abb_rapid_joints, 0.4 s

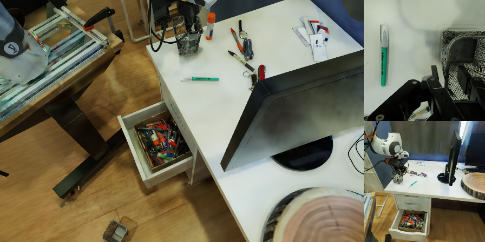R joints 36 24 16 -135 -10 163 11, 433 -303 103, 11 0 -99, 64 76 7, 33. Camera -42 -685 662, 34 31 -89, 66 -75 0
MoveAbsJ [36.2,24.3,15.8,-135.0,-10.1,163.1,11.0], vmax, fine, tool0;
g_MoveTo 32.6;

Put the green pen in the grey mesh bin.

MoveAbsJ [32.7,22.9,16.6,-121.9,-6.1,138.1,8.6], vmax, fine, tool0;
g_MoveTo 31.8;
